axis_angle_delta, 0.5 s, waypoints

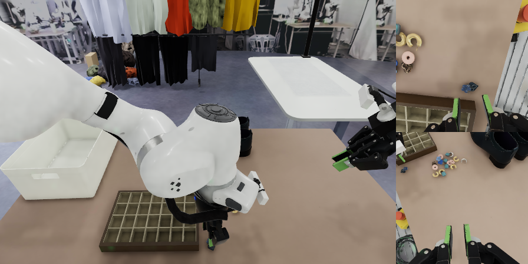R 310 -339 207, 22 53 -82, 92 -38 0, 22. L 218 -25 56, -1 0 -100, -96 -29 1, 40. Camera -95 4 577, 82 0 -57, 0 -100 0

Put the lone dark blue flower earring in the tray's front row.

right position: 0.0 0.0 0.0; rotation: -0.05 0.44 -0.90 0.1; gripper: 2.2
left position: 0.2 -0.2 -4.5; rotation: 0.03 0.01 1.00 4.5; gripper: 4.0
